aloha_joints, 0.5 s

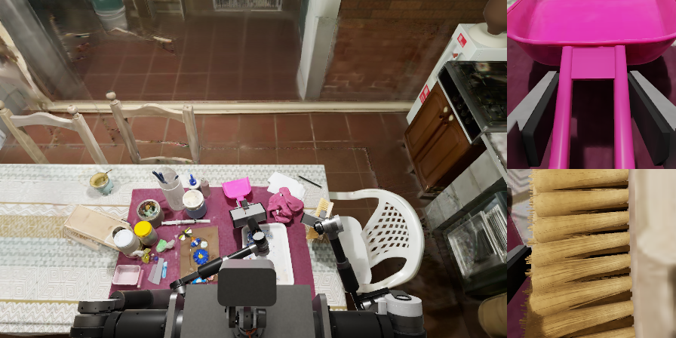R joints 117 -79 -109 -108 -3 107 40, 487 -316 84, 48 -23 -85, -42 -91 1, 68. L joints -104 -111 152 -67 57 85 -82, 594 46 63, 81 28 -51, 30 -95 -3, 32. Camera -85 -9 1349, 56 0 -83, 0 -100 0
[-1.808, -1.941, 2.655, -1.171, 0.987, 1.485, -1.439, 0.39, 2.045, -1.386, -1.904, -1.884, -0.059, 1.865, 0.690, 0.83]

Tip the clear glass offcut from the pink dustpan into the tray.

[-1.786, -1.883, 2.678, -1.283, 0.966, 1.470, -1.364, 0.27, 2.064, -1.382, -1.939, -1.934, -0.064, 1.874, 0.645, 0.70]
